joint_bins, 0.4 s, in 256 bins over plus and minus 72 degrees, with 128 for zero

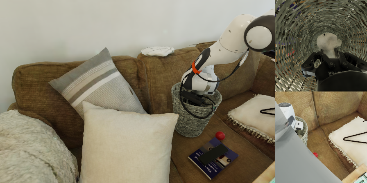R joints 11 60 -13 -102 43 152 39, 578 -28 123, -5 13 -99, 97 25 -1, 52. Camera 60 699 842, 70 -44 -56, -51 -86 3

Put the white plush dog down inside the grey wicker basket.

125 138 131 136 127 130 129 36
